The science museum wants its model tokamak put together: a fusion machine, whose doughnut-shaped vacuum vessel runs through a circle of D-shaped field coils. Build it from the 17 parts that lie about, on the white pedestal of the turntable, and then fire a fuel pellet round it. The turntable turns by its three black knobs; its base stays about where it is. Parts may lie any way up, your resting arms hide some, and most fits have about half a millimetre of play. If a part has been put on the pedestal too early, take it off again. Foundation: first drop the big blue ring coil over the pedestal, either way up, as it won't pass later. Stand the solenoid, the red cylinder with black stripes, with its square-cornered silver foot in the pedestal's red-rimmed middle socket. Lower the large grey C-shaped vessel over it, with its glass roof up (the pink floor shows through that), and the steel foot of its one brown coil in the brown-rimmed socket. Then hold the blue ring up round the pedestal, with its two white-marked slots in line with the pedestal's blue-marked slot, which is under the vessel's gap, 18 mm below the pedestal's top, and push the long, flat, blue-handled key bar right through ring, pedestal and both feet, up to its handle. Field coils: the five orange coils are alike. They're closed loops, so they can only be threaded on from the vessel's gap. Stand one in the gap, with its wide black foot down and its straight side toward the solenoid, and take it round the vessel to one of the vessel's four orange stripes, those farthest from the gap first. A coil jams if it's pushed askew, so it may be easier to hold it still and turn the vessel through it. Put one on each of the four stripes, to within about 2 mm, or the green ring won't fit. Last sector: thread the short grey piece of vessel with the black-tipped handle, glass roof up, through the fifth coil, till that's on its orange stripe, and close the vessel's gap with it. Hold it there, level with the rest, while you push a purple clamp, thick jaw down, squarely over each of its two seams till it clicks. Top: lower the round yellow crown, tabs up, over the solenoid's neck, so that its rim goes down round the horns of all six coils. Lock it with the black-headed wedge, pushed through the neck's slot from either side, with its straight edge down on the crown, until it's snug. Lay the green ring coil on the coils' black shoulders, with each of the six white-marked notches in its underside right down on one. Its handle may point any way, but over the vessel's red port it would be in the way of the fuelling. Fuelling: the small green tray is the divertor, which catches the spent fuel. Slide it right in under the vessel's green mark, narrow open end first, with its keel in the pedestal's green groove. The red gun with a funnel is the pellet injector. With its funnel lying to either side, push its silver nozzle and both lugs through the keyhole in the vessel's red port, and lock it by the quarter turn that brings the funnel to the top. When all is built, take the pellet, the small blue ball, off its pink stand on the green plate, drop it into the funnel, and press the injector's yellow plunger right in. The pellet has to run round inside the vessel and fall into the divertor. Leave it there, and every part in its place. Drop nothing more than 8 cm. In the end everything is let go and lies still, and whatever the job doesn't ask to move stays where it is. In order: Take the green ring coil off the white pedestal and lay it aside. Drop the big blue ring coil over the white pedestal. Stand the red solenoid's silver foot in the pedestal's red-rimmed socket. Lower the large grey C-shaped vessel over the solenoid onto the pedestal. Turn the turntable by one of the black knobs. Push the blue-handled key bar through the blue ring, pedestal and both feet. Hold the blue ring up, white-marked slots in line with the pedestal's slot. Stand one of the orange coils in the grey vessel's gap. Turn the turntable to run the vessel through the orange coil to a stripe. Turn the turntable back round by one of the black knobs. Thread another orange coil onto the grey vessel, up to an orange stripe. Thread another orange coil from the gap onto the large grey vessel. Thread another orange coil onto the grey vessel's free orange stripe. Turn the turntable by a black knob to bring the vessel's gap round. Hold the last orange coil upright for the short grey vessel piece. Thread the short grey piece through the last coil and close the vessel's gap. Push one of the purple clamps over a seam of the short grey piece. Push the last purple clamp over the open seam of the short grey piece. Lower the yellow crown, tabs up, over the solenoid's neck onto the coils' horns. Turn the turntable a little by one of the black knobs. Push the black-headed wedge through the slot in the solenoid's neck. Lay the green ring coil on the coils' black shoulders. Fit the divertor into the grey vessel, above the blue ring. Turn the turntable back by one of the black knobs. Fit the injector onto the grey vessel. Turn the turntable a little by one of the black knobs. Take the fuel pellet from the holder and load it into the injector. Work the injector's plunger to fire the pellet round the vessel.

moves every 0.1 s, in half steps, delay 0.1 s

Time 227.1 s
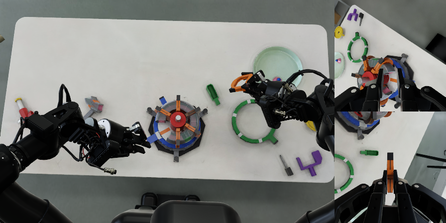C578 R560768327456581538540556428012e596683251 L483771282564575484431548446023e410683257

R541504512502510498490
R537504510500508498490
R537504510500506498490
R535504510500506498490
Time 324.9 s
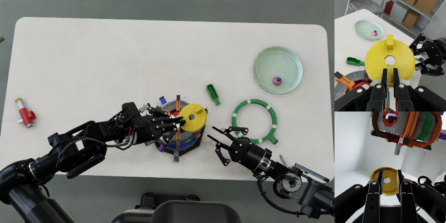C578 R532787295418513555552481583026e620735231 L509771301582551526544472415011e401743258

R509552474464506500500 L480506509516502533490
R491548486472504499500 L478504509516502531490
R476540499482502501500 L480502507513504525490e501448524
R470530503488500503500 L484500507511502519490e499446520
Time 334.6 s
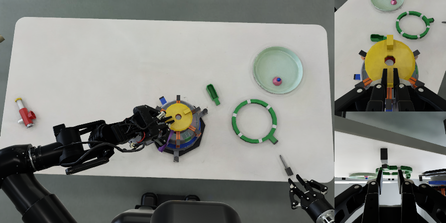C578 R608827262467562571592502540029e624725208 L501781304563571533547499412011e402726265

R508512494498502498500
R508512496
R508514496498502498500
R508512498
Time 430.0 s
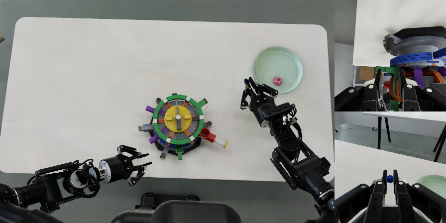C578 R562799340464534587408499462013e613749234 L483815278576559527466500594027e389738242

R450476460500476498500
R450476458500474498500e516470499
R452476456500474498500e516470499
R452474456500474498500
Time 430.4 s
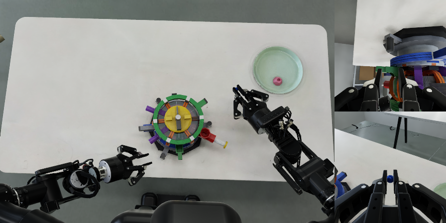C578 R553794333451534580415500448013e615745233 L483815278576559527466500594027e389738242

R454476454500476498500
R458478452500476498500
R457480448498474498500
R460482452498476496500
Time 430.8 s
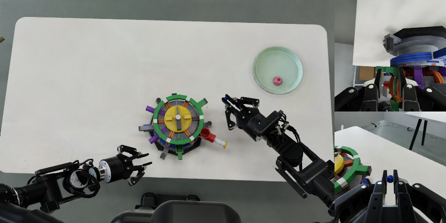C578 R543790323437535569426500433013e618740232 L483815278576559527466500594027e389738242

R461482448498476496500
R461484442498474496500
R467486446498476496500
R469492443498476496500
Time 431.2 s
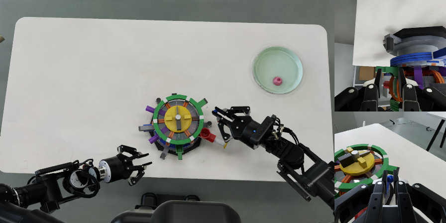C578 R534786311426537556439499421013e619737232 L483815278576559527466500594027e389738242

R471498441498474494500
R475502447498476494500
R489500471498488498500
R497516488500496498500
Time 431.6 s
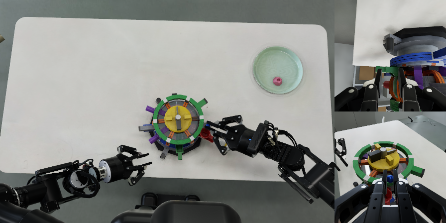C578 R528785300419540542454499411013e620735232 L483815278576559527466500594027e389738242

R500530494
R498534492498498500500
R498528494
R498522496500498500500
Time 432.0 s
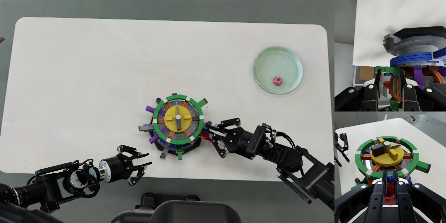C578 R528790299418541541455499411013e619736232 L483815278576559527466500594027e389738242

R498518496
R498518496500498498500
R498518496
R498516496
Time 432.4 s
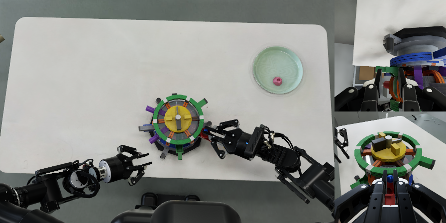C578 R527794298418541540456499410013e619738232 L483815278576559527466500594027e389738242

R500514496498498500500
R500508498
hold
hold
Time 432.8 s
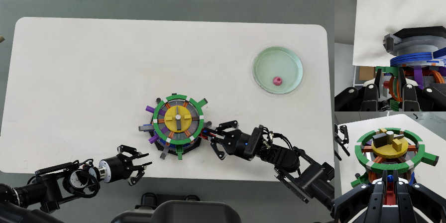C578 R527796298418542539456499410013e618739233 L483815278576559527466500594027e389738242

hold
R500504500
R500508498
R500510498
R502510498
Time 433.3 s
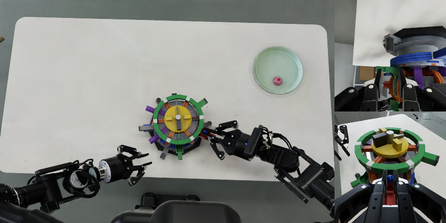C578 R527797298418541539456499410013e618739233 L483815278576559527466500594027e389738242

R502506498
R500504498
R500502498500498500514
R500502500500498500509
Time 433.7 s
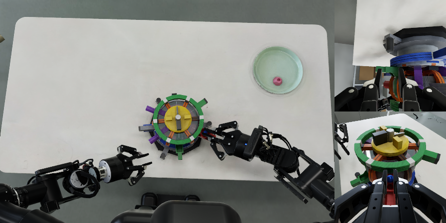C578 R527797297418541539457498410016e618740233 L483815278576559527466500594027e389738242

R500502500500500498505
hold
hold
hold
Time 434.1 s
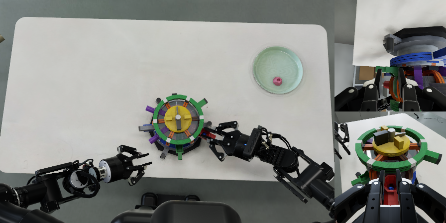C578 R527797297418542539457498410022e618740233 L483815278576559527466500594027e389738242

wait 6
R508488506496506504500
R517476511492510506500
R512484509496508504500
R504494502
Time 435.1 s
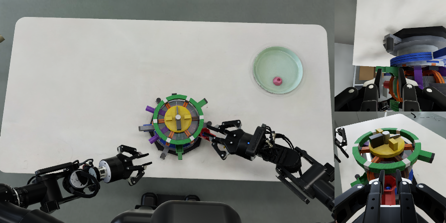C578 R530795299419541541453495412022e619738232 L483815278576559527466500594027e389738242

hold
hold
R509492516490512506500
R519484529483522515500
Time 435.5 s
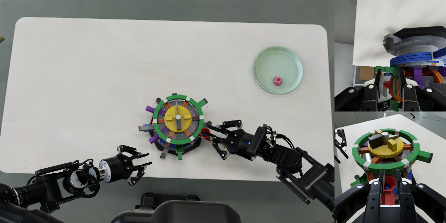C578 R530794300419541543450491414022e619738231 L483815278576559527466500594027e389738242

R524488533481526515477
R526496531479526513477
R523500529477526515489
R525504529477526515500
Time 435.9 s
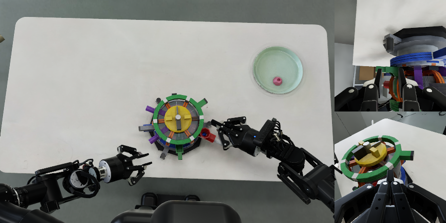C578 R535792306424539551437472428000e619738230 L483815278576559527466500594027e389738242

R525510525477526513500
R523512523477524513500
R521516519477524513500
R523518517475524513500
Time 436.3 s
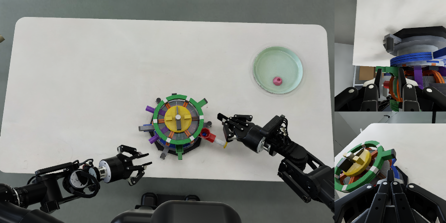C578 R540795312430542558428455447000e619739229 L483815278576559527466500594027e389738242

R523522511475522513500
R525524513475522513500
R522526507473522513500
R520526505473522513500
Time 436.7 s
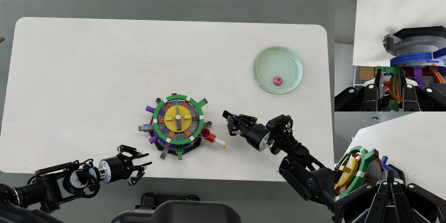C578 R545799314435546560426441466000e619740228 L483815278576559527466500594027e389738242

R520530499473522513500
R520532497473520511500
R518532493471520511500
R516530491471520513500
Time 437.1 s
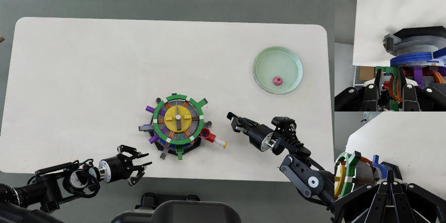C578 R550806313441555560429430494000e619742228 L483815278576559527466500594027e389738242

R513532485471518513500
R515534485471518513500
R513532481471518513500
R511530477471518513500
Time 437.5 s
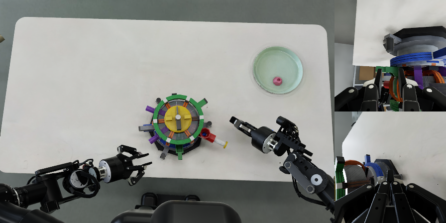C578 R554813310443562555437425520000e619742227 L483815278576559527466500594027e389738242

R509530474471518513500
R509530474471516513500
R505528470469516514500
R505524470469516514500
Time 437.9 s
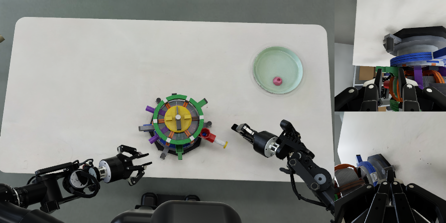C578 R555818305443567548447426541000e619743226 L483815278576559527466500594027e389738242

R502522466471514515500
R504520466471516515500
R504518464469516516500
R502516464471514515500
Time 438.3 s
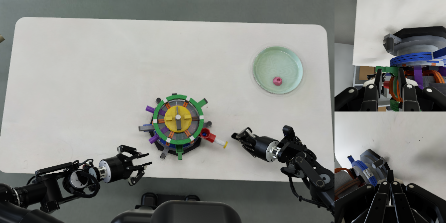C578 R556823297440570538463433565000e619743225 L483815278576559527466500594027e389738242

R502512464471514515500
R500510462471516515500
R500506464471516515500
R500504462471514517500
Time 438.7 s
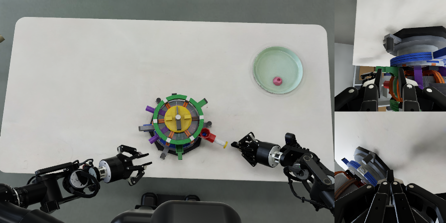C578 R555824289435570530478446581000e619743223 L483815278576559527466500594027e389738242

R500498466473516519500
R500498468473516519500
R499492472473516519500e506484504
R499488476473518519500e506480506
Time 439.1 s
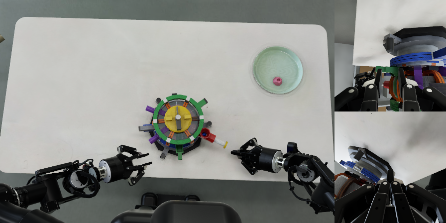C578 R554823283428565524496461592000e620741222 L483815278576559527466500594027e389738242

R503484480477518519500
R503482484479518521500
R505480488479520521500
R506478492479522521500
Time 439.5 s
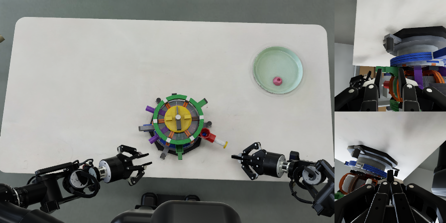C578 R554819280422558524511476596000e621739222 L483815278576559527466500594027e389738242

R510474498481522523500e506480502
R512472503483522523500e506478506
R517472513485524521500
R515468519487526521500
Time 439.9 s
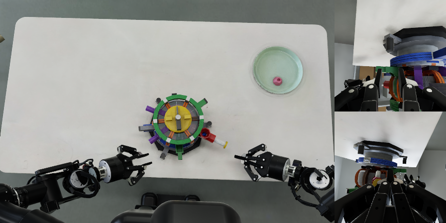C578 R556813281417546531532494594000e622736221 L483815278576559527466500594027e389738242

R501482518493518512500
R487492515498508504500
R479494515498504504500
R481494513e497498518
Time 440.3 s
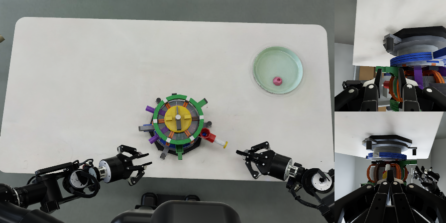C578 R556810283418544537540500591000e622735220 L483815278576559527466500594027e389738242

R483494513500504504500e499494520
R485496511
R486496509
R487496511498502502500
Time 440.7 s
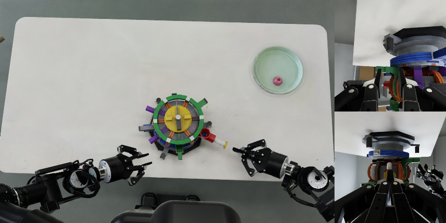C578 R553810286418542538542500591000e622735223 L483815278576559527466500594027e389738242

R488496507
R492498504
R496498502
R496500502
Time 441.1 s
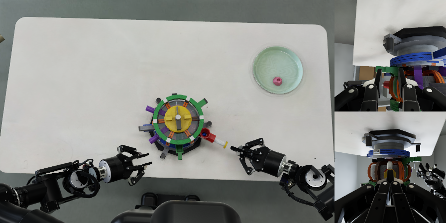C578 R552809286418542538543502590000e622735224 L483815278576559527466500594027e389738242

hold
hold
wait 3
R494500504
R490500506
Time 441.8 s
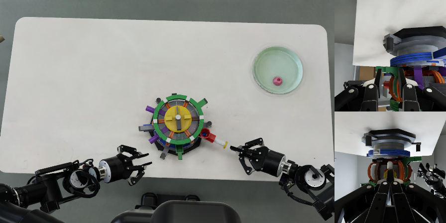C578 R551810287418542538543502590000e622735224 L483815278576559527466500594027e389738242

R488498505
R488498505
R486498507
R488498505
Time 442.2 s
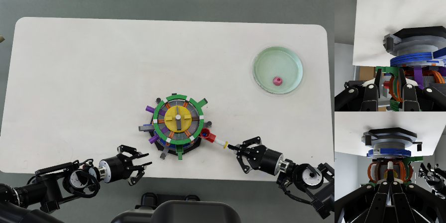C578 R549809288418542538543502590000e621736225 L483815278576559527466500594027e389738242

R488500505
R486500505
R486498505
R486498505e497496514
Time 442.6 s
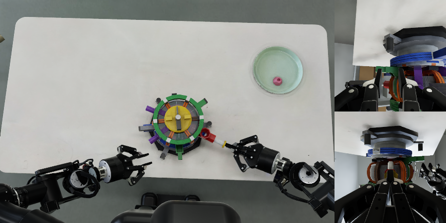C578 R547810289418542538543502590000e621737226 L483815278576559527466500594027e389738242

R486500507e497498516
R488498505
R488498505
R486500505
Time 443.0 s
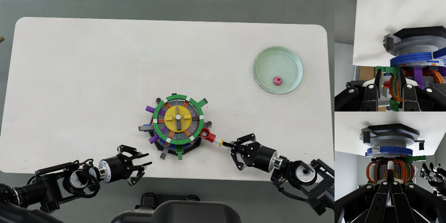C578 R544809290418542538543502590000e620737228 L483815278576559527466500594027e389738242

R486500505
R486500505
R486500505
R486498503
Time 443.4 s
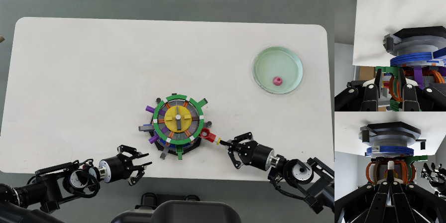C578 R542810291418542538543502590000e620738229 L483815278576559527466500594027e389738242

R486498505
R486500505
R488500505500500502500
R494500502
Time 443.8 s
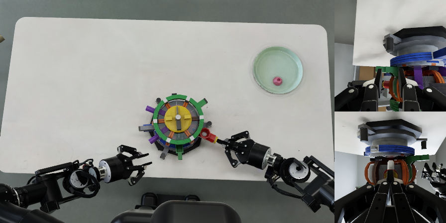C578 R540810292418542538543502590000e619739230 L483815278576559527466500594027e389738242

hold
hold
hold
hold
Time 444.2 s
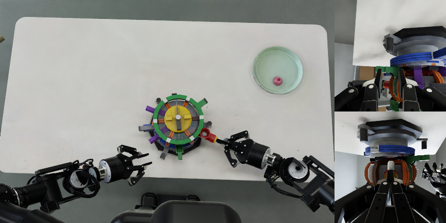C578 R540810292418542539543502590000e619739230 L483815278576559527466500594027e389738242

hold
hold
hold
hold
